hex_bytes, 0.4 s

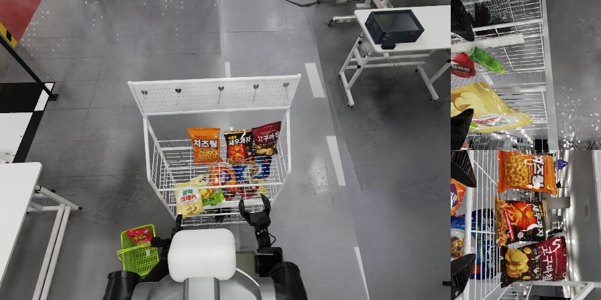R 139 1207 415, -18 8 98, 98 6 18, 94. L -247 1508 347, 4 62 78, 3 -78 62, 94. Camera 1269, 1 88 48, 100 -1 0

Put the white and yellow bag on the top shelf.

8008008008008008000007BB8198567C17EF7F1000
